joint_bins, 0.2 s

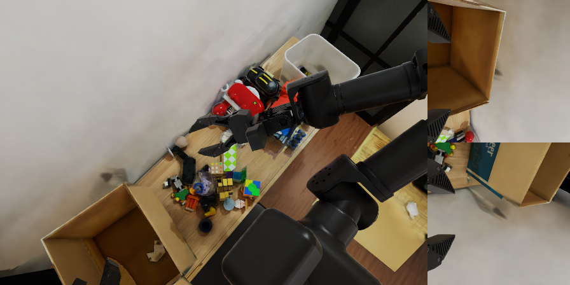R joints -21 -129 27 -150 -63 -12 3, 382 -129 304, 57 68 -46, 78 -27 57, 62. L joints 73 65 113 -135 161 60 34, 318 259 352, 63 -49 -61, -29 -87 40, 92. Camera 168 32 966, 25 -27 -93, -74 -67 0

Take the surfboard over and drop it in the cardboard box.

128 128 128 128 128 128 128 147 132 133 136 133 137 130 137 220
